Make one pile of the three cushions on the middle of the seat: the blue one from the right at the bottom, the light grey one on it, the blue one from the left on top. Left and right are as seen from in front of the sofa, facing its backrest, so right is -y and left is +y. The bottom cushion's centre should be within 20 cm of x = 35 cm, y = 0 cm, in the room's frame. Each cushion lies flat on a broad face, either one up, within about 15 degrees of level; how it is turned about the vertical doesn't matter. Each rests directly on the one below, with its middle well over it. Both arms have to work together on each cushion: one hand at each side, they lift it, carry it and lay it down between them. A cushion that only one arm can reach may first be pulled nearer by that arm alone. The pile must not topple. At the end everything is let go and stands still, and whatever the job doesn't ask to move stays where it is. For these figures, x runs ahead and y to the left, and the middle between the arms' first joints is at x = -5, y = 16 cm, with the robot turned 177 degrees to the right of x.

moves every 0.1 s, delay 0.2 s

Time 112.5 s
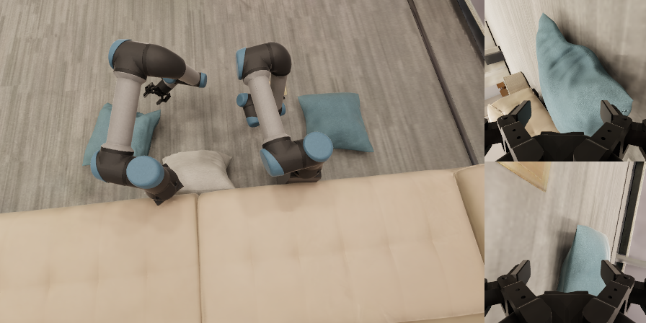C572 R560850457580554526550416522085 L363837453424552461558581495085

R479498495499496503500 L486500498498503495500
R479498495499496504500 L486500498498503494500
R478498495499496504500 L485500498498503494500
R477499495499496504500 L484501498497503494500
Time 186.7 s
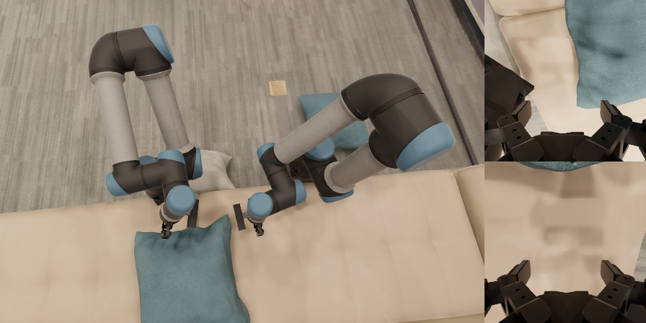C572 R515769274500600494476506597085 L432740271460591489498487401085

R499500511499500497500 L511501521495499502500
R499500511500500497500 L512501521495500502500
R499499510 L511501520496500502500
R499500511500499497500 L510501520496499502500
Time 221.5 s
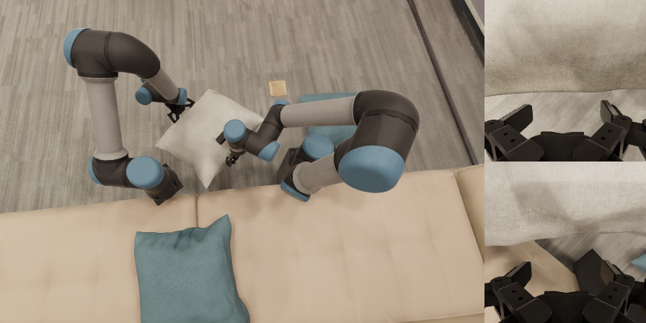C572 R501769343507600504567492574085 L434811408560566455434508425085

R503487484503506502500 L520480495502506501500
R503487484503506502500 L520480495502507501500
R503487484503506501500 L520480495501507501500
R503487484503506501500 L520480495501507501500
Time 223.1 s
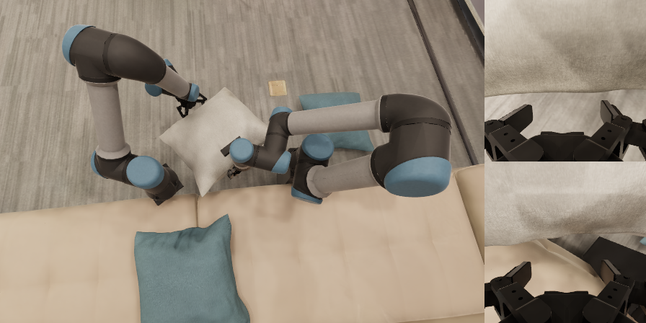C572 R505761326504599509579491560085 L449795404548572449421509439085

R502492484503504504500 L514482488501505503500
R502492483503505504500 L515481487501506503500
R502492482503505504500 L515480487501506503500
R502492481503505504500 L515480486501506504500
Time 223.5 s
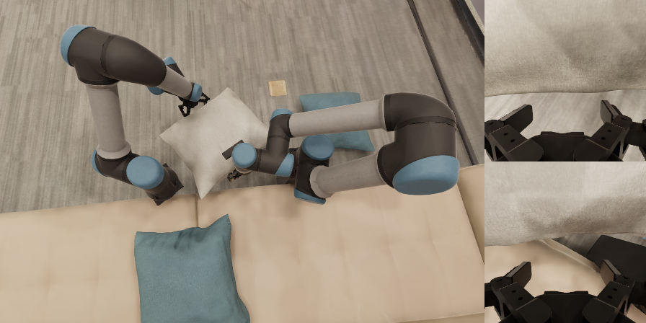C572 R505759322502599510581493558085 L451792403544573449419508442085

R502492481503505505500 L515480486501506504500
R502492481503505505500 L515480486501505504500
R502493486503504504500 L512484488501504503500
R501493486502504504500 L512484487501504503500
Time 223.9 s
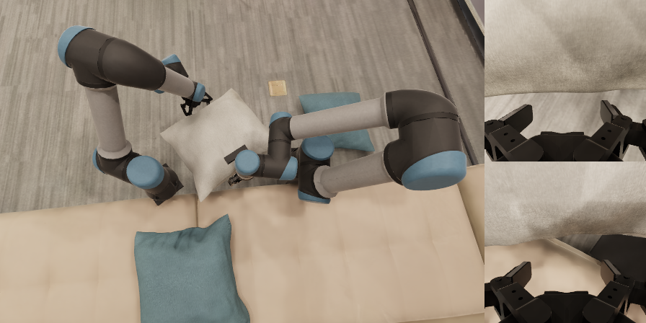C572 R506758317499599512584494554085 L455787401540576448416506446085

R502493485502504504500 L511484487501504503500
R502493484502504505500 L511482485501504504500
R502494483503504505500 L512481484501504504500
R502494482503504505500 L512481484501504504500
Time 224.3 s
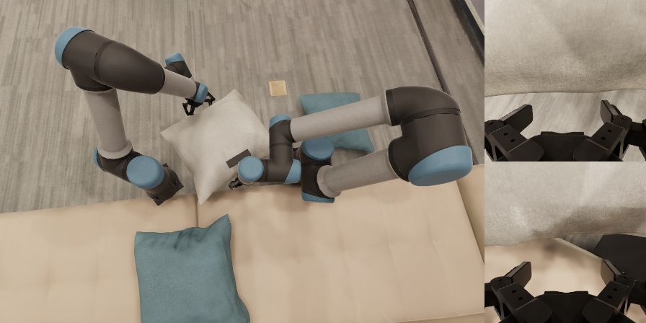C572 R507757313497599514586495552085 L457784399536577448415505448085

R502494482503504506500 L512481483501504504500
R502494482503504506500 L512481483501504505500
R503494481503504506500 L512480483502505505500
R502495486503503504500 L510484486501504504500
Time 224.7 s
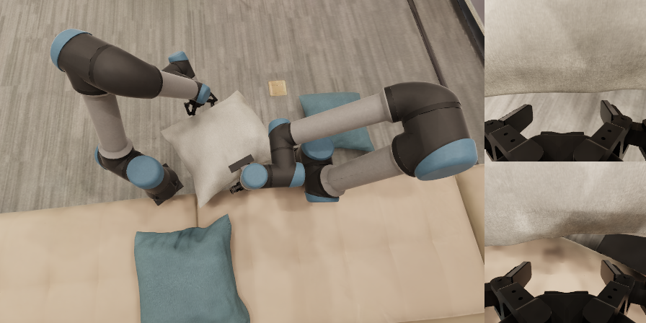C572 R508756308494599516587498549085 L460779396532579448413503451085

R502495486503503504500 L510484485501503504500
R503495486503503504500 L509484484501503504500
R503495485503503505500 L509483483501503504500
R504495484503502505500 L510482482501503504500
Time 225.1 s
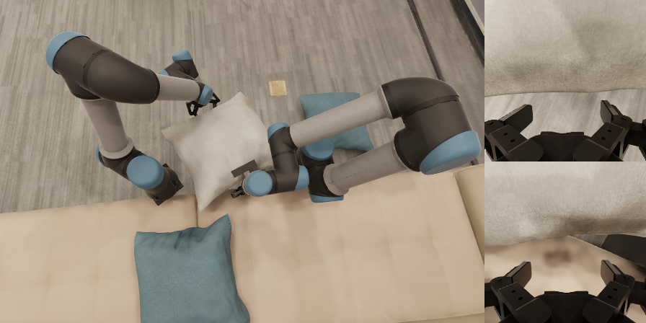C572 R508755304491598518588500547085 L462775393528581449412500453085

R504495483503502506500 L510482481501503505500
R504496483503502506500 L510482481501503505500
R504496482502502506500 L510482480501503505500
R504496482502503506500 L510482480502503505500
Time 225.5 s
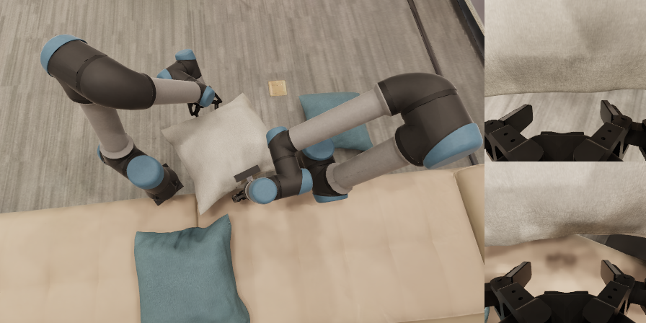C572 R509754300488597519589502545085 L464772390524583449411498454085

R503496486502502504500 L508485483501502504500
R504496487502502504500 L507485483501502504500
R504496487503501504500 L507485482501501504500
R505496486503501505500 L507484481501501504500
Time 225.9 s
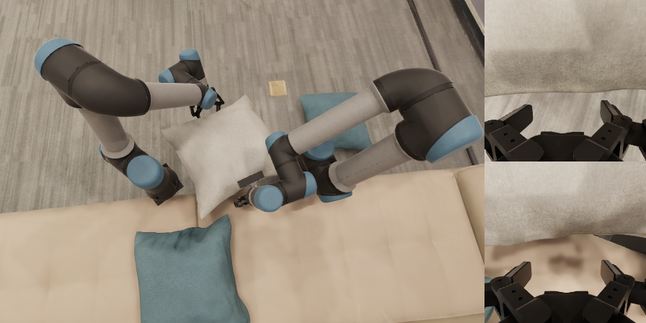C572 R511753295484596521590505544085 L466768387520585451410495456085

R506497485503501505500 L507483480501501505500
R506497485503501506500 L507483479501501505500
R506497484503501506500 L508483479501501505500
R506496484503501506500 L508483479502501505500
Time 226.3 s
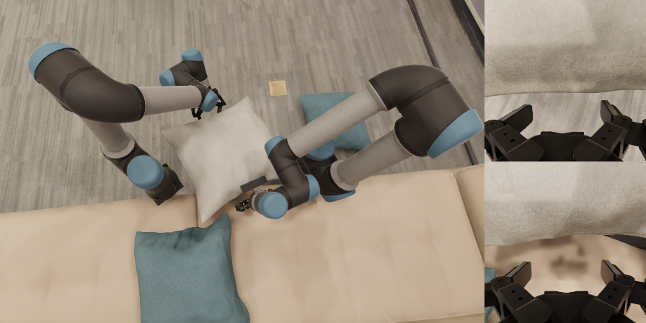C572 R512753291481595523590507543085 L467764383516586452410493456085

R506496484503501506500 L508483478502501505500
R505497488502501504500 L506486482501501504500
R505497488502500504500 L505486481501501504500
R506497488502500504500 L505486481501501504500
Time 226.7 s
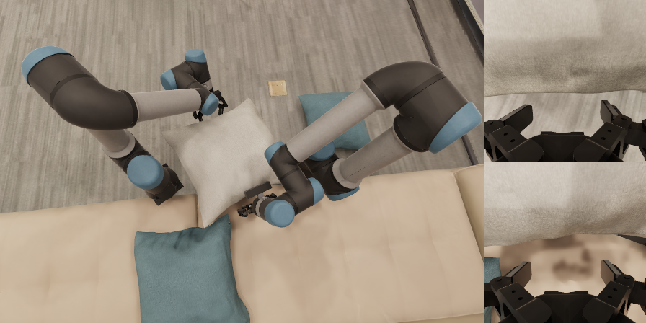C572 R514752287477594525590510543085 L469760380513588454411490456085

R507497487503500505500 L505485479501500504500
R507497486503500505500 L505485478501500504500
R508497486503499505500 L505484477501500504500
R508497485503499505500 L505484477501500504500
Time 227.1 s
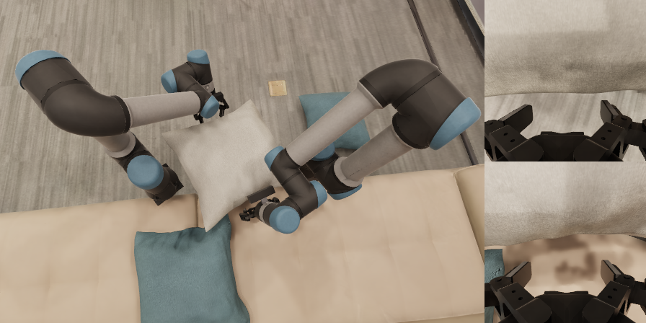C572 R515752284475593526589512543085 L470757376510589455411488456085

R508498485503499505500 L505484477501500504500
R508498485503499505500 L505484477501500504500
R506498489503500504500 L504487480501500504500
R506498489503499504500 L504488480501499503500
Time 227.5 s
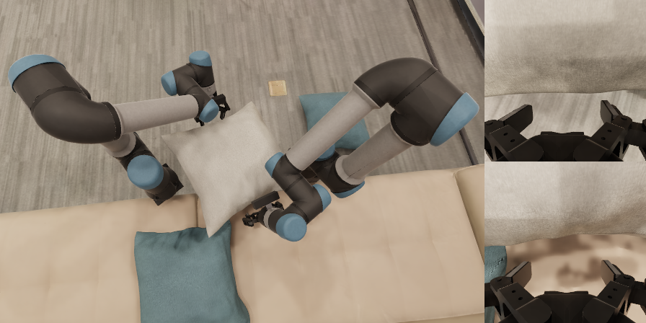C572 R517751280471592528588515544085 L471753372507590457412486455085

R507498489503499504500 L504488479501499503500
R508498488503499504500 L503487478501499503500
R509498487503498504500 L503486477501499504500
R509498487503498504500 L503486476502499504500
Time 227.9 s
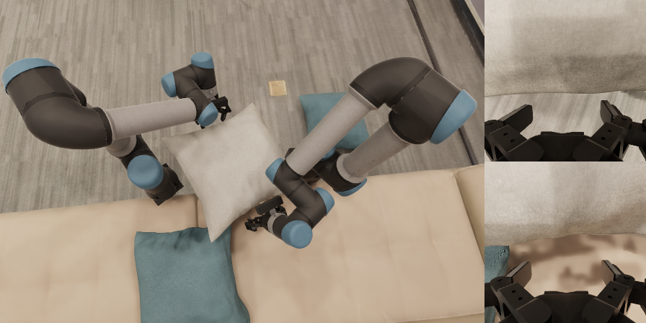C572 R519751277468590529588516545085 L472750368506591458413484454085

R509498487503498504500 L503486476502499504500
R509498487503498504500 L503486475502498504500
R509498487503498505500 L503486475502498504500
R507499490503499504500 L503489479501499503500
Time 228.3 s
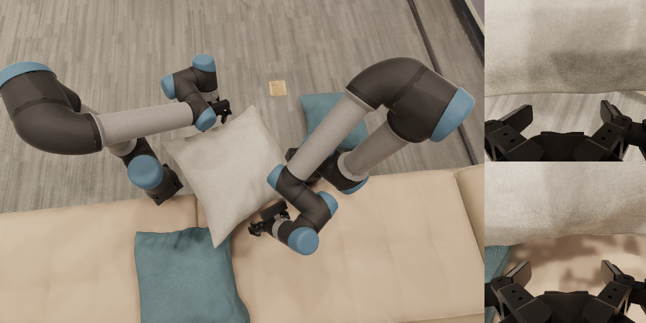C572 R521751273465589530586518547085 L473746364503592460414482452085

R507499490503498504500 L502489479501499503500
R507499490503498503500 L502489479501499502500
R508499489503498503500 L502488477501498502500
R508499489503497503500 L501488476501498502500
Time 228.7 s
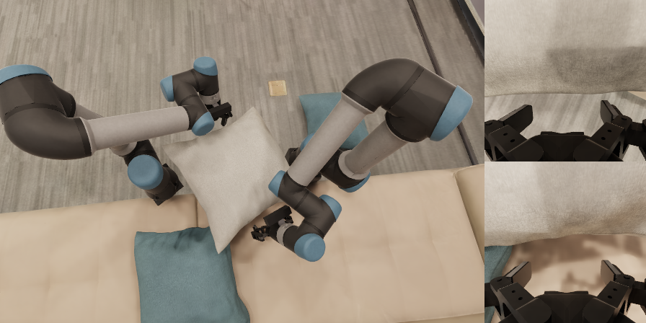C572 R523750270462587531585519549085 L474744360502593462415481450085

R509499488503497503500 L501488475501498502500
R509499488504497503500 L501488474502498503500
R509499488504497503500 L501488474502498503500
R509499488504497503500 L502487474502498503500
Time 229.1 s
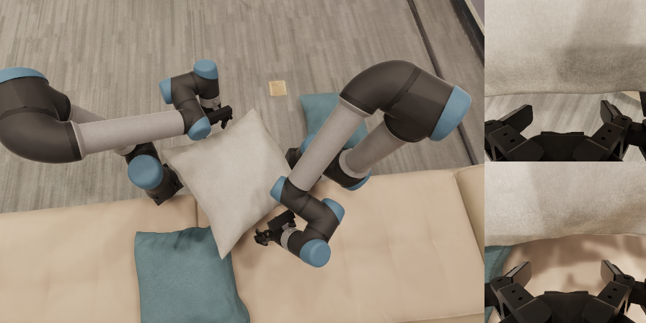C572 R525750266460586532583520551085 L474740355501593464417481448085

R507499491503498503500 L501490478
R507499491503498503500 L501491478501498502500
R507499491503498503500 L500491478501498501500
R507499491503497502500 L500491476501498501500
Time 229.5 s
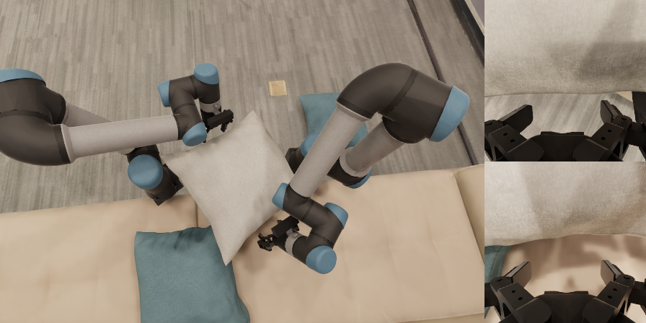C572 R527750263458585533582520554085 L474738351500594466418480446085

R508499490504497502500 L500490475502497501500
R508500490504497502500 L500490474502497501500
R508500489504496502500 L500489473502497501500
R508500489504496502500 L499489473502497501500
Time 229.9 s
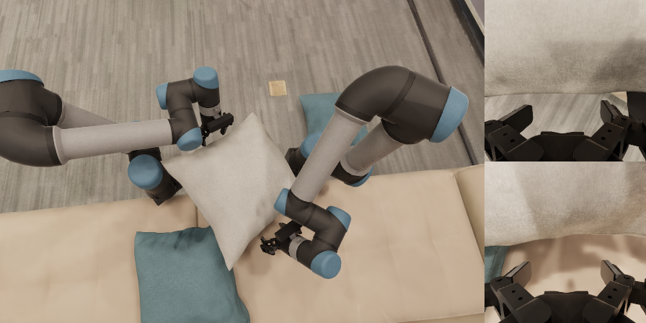C572 R530750260456583533580520556085 L474735346500595468420480443085

R508500489504496502500 L499489473502497501500
R507499492503497502500 L499492478
R506499492503497502500 L499493478501498501500
R506499492503497502500 L499493478502498501500
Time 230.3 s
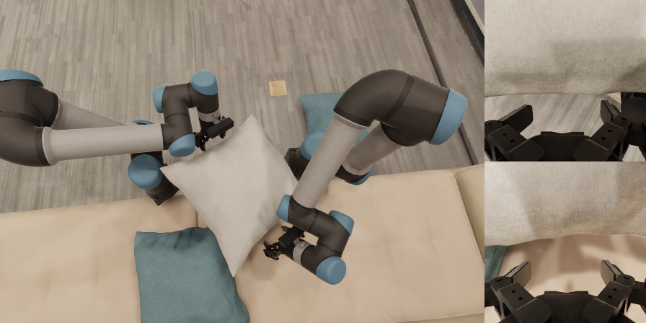C572 R532751257454582534578519559085 L474733340500596470422481440085

R507499492504497502500 L499493476
R507499491504497502500 L498492474502498501500
R507500491504496501500 L498492473502497500500
R507500491504496501500 L498492473502497500500
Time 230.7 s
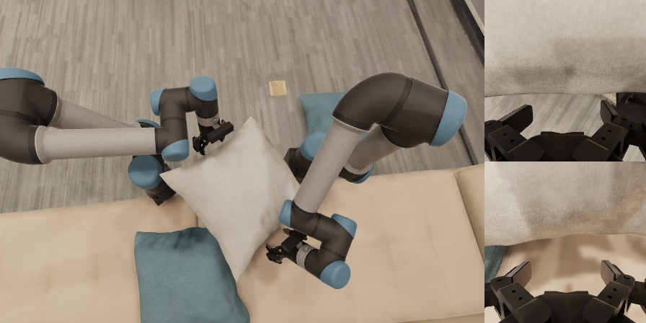C572 R534751255452581534577519561085 L474731336500596472424482438085

R507500491504496501500 L498492473502497500500
R507500491504496501500 L498492473502497500500
R507499491504496501500 L498492473502497500500
R506499491504496501500 L497492473502497500500
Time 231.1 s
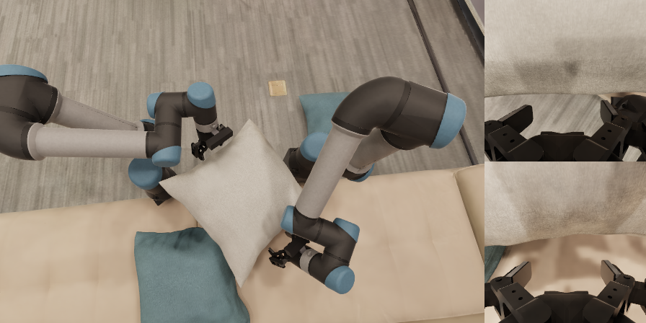C572 R536751252451580535574517564085 L474729330501597475426483435085

R506499491504496501500 L497493473502497500500
R506499491504496501500 L496493472502497500500
R506499491505496501500 L496493472503497500500
R505499491505496501500 L496493472503497500500
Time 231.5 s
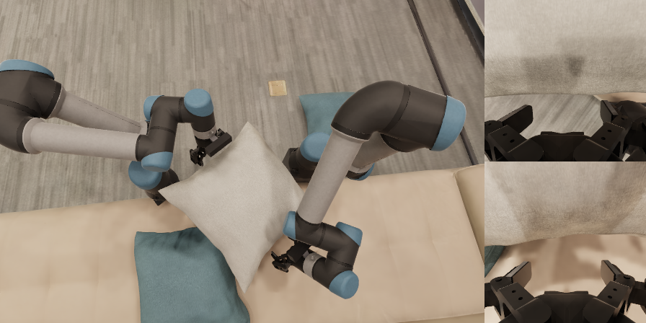C572 R537751249450579535573516567085 L473727326501597477428485432085

R505499492504496501500 L496494473503497499500
R505499492504496501500 L496494473502497499500
R505498493504496501500 L496495474502497499500
R504498493504496501500 L495495473502497499500
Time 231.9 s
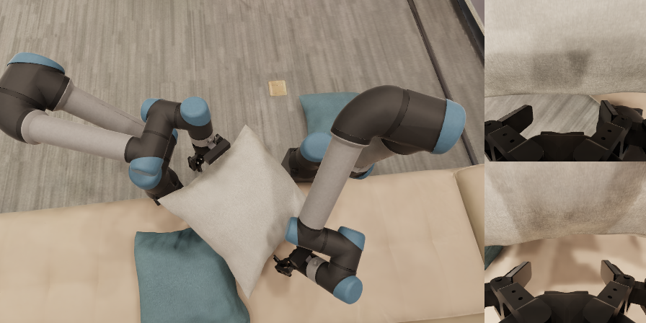C572 R539751246449578536570513570085 L472725319502598481431488429085

R504498493504495500500 L495495473502497499500
R504498493504495500500 L495495473502497499500
R504498492504495500500 L495495473502497499500
R503498494504496501500 L496496478502497499500
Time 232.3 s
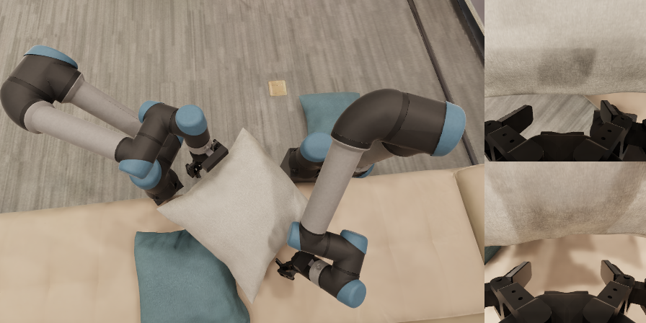C572 R541751244448578536568511573085 L471724314504598483433490426085

R502498495504496501500 L496496478502497499500
R502498495503496500500 L495497477502497499500
R502498494503496500500 L494497476502497499500
R502497494503496500500 L494496475502497499500
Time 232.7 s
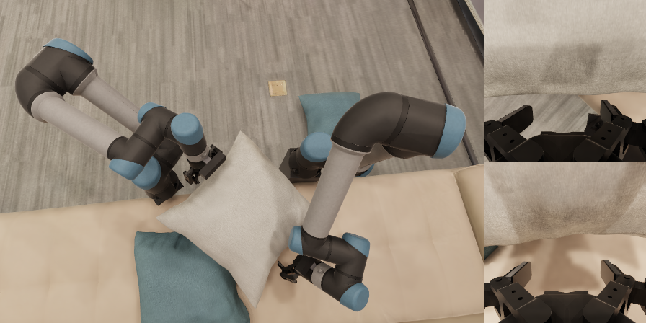C572 R542751242447577536565509575085 L470723309505599485436492424085

R502497494504496500500 L494496474502497499500
R502497494504496500500 L495496476502497499500
R502497494504496500500 L495496475501497499500
R501497494503495500500 L494496475501497498500
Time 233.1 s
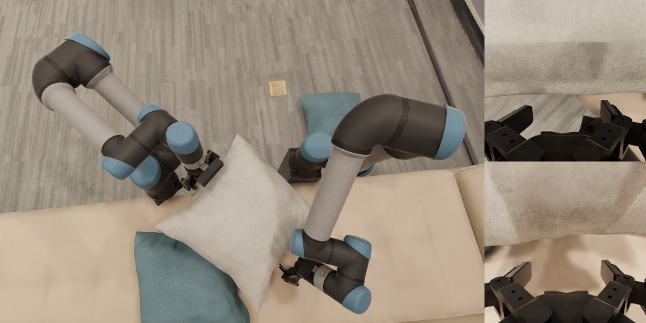C572 R543751240447577536563508577085 L468722304506599488438494422085

R501496494503495500500 L494495474501496498500
R501496494503495500500 L493495474501496498500
R501496494503495500500 L493495473501496498500
R500496495503495500500 L494495476501497498500
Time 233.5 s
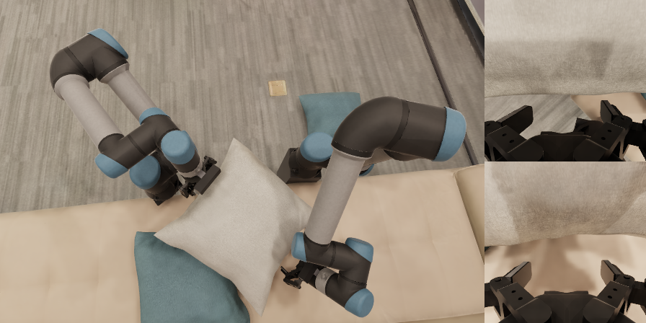C572 R544751238447577535560505580085 L466721298507599490441496419085

R500496495503495500500 L494495476501497498500
R499496496503495500500 L494496476501497498500
R499495495503495500500 L493496475501496498500
R499495495503495499500 L493496475501496497500
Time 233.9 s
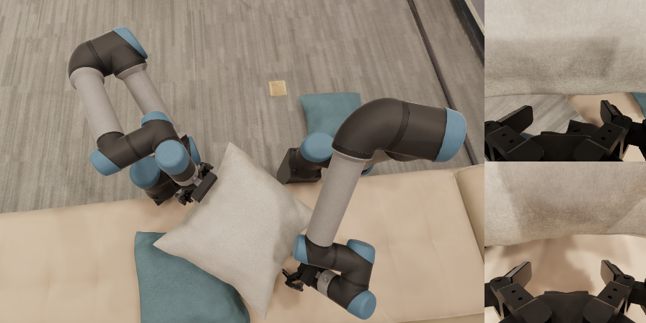C572 R545750237446577535557503582085 L464721293508599492444498417085

R499495495503495499500 L493496474501496497500
R499495495503495499500 L493496474502496497500
R499495497503496500500 L495496479501497498500
R498495497502496500500 L495497479501497498500
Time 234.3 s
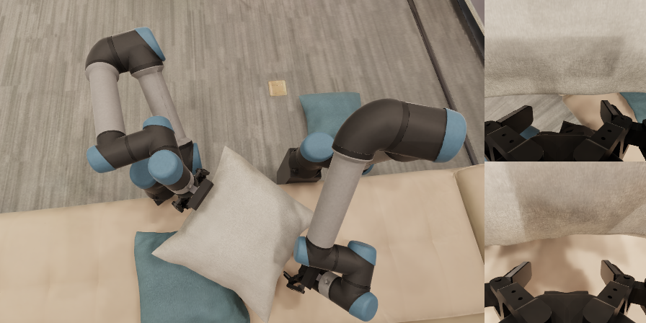C572 R545749235446577534553500585085 L462720288510599494447500415085

R498495497502496500500 L495498479501497498500
R497495497502496500500 L494498478501496497500
R497494496502495499500 L493498477501496497500
R497494496502495499500 L493498475501496497500
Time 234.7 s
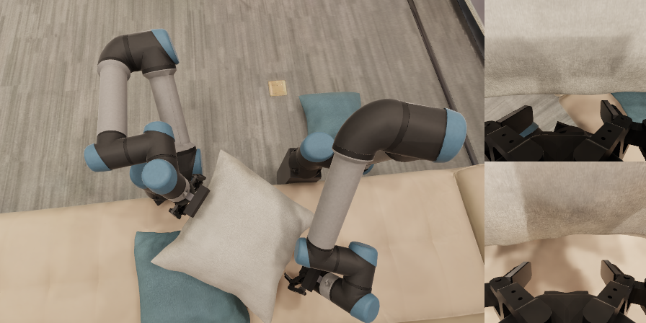C572 R546749234445577533550499586085 L460720283511599495450502413085

R497493495502495499500 L492498475501496497500
R497493495502495499500 L492499475501496497500
R497493496502496499500 L494499479501496497500
R497493497501496499500 L494499479501496497500
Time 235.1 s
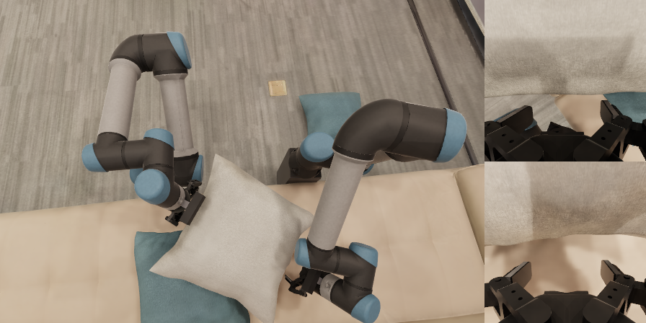C572 R546748233445577532547496588085 L458720278513599497454504411085

R496493497501495499500 L494499479501496497500
R496492497501495499500 L493500478501496497500
R495492497501495499500 L492500478501496497500
R495491497501495499500 L491500477501496496500
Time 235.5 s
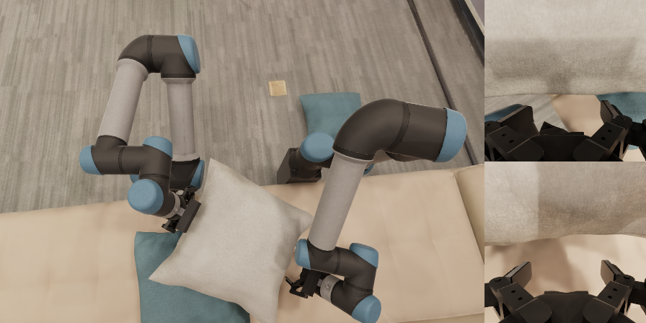C572 R546748232446578531544495590085 L456720274515599499457505410085

R494491497501495499500 L491500476500495496500
R494491497501495499500 L490500476500495496500
R494490496501495498500 L490500476500495496500
R494491497500496499500 L493500481500496497500
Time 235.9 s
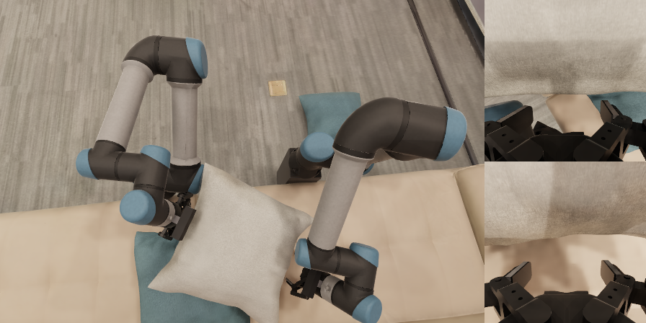C572 R545747231446579529539493592085 L453720269517599500461507408085

R494491497500496499500 L492500481500496497500
R493491497500496499500 L492501480500496497500
R492491498500495498500 L491502479500496497500
R492491498500495498500 L490502478500496496500
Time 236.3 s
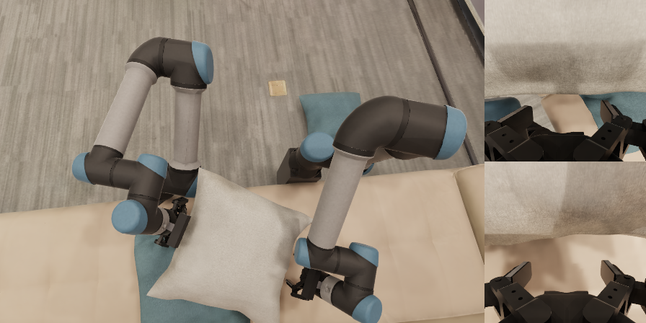C572 R545745230446579528536492593085 L451721264519598502465508407085

R492490498500495498500 L490502477500496496500
R492490498500495498500 L490502477500495496500
R491490499500495498500 L490502477500495496500
R491491499500495498500 L490502477500495496500
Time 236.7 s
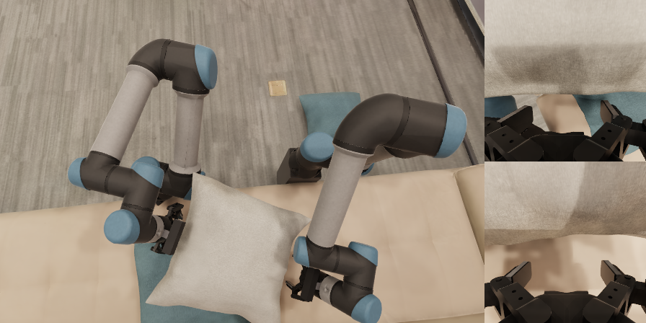C572 R544744229447581526531491595085 L448721259521598503469510405085

R492492500500496499500 L492502481500496497500
R491492500500496499500 L492502482500496497500
R491492500500496498500 L491503481500496496500
R490491500500496498500 L491504480500496496500
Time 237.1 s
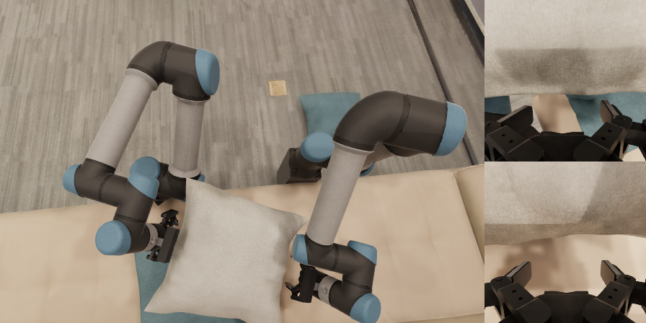C572 R543743228448582523527490596085 L446722255523597504473511404085

R489491500500495498500 L490504479500496496500
R489491500500495498500 L489504479499495495500
R489490500500495498500 L489504478499495495500
R488490501500495498500 L489504478499495495500
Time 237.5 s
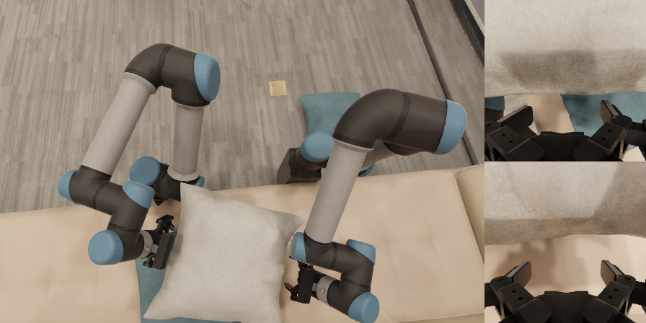C572 R542741228449583521523489597085 L443723250525597506477512403085

R489490501500495497500 L489505478499495495500
R490492501500496498500 L492503482500496496500
R490492501500496498500 L492504483499496496500
R489492501499496498500 L492504483499496496500
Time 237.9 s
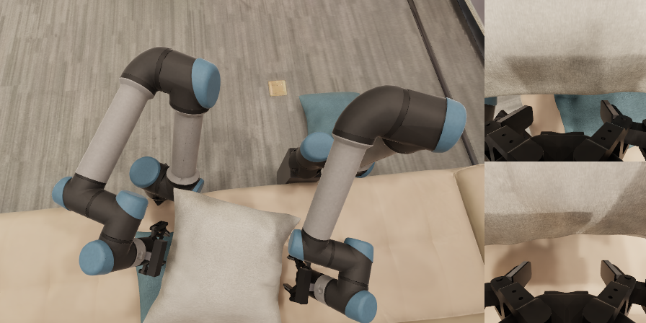C572 R540740228450584519518488598085 L440725246528596507482512402085

R488491501499496498500 L491505481499496496500
R487491501499496497500 L490506480499496496500
R486490501499495497500 L489506479499495495500
R486490501499495497500 L489506479499495495500
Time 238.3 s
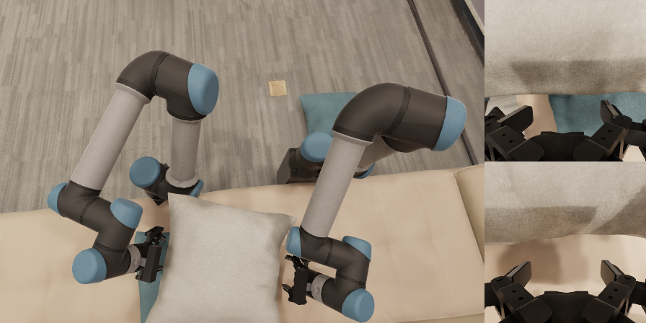C572 R539739228451586517514488598085 L438726242530595507485512402085

R485490501499495497500 L489506479499495495500
R485490501499495497500 L489506479499495495500
R488492502499496498500 L492505484499496496500
R487492502499496498500 L492505484499496496500
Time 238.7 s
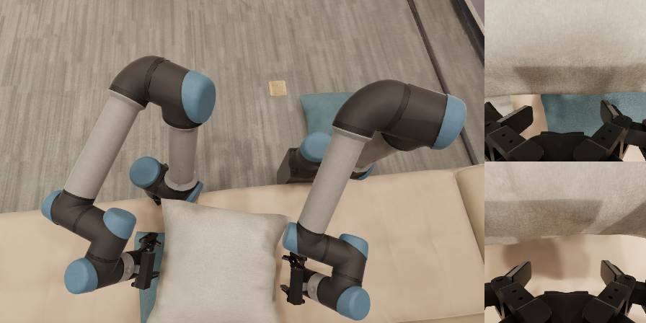C572 R536737227454587515510488599085 L434727238532594508490512401085

R487492502499496498500 L492506484499496495500
R485491502499496498500 L491507482498496495500
R484491502498496497500 L490507481498496495500
R484490502498496497500 L490508480498495495500
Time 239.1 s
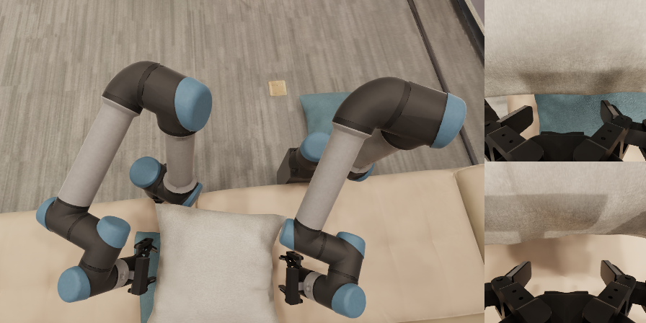C572 R534736227456589512505489599085 L431729233535593509495512401085

R484490502498495497500 L490508480498495494500
R483490502498495497500 L490508480498495494500
R483490502498495497500 L490508480498495494500
R486492502498496498500 L492506484499496495500
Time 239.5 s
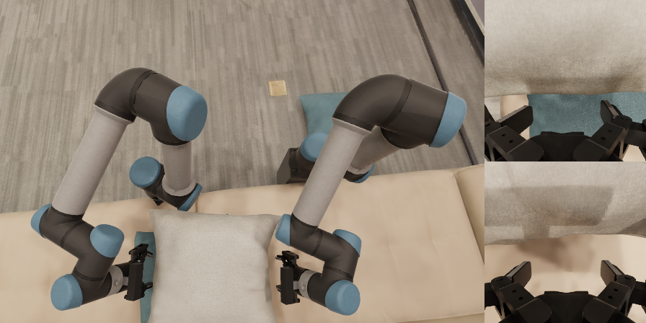C572 R531734227459591509500490600085 L428731229538592509500510401085

R485492502498497498500 L493506484498496495500
R485492502498497497500 L493507484498496495500
R483491502498496497500 L492508483498496495500
R482491502497496496500 L491508482498496494500
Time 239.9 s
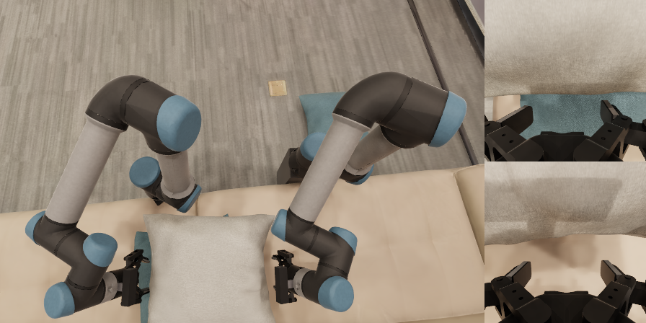C572 R529733227461592507496491600085 L426733225540591510504509400085

R481490502497495496500 L491509481497496494500
R481490501497495496500 L491509481497495494500
R481490501497495496500 L491509481497495494500
R481490501497495497500 L491509481497495494500
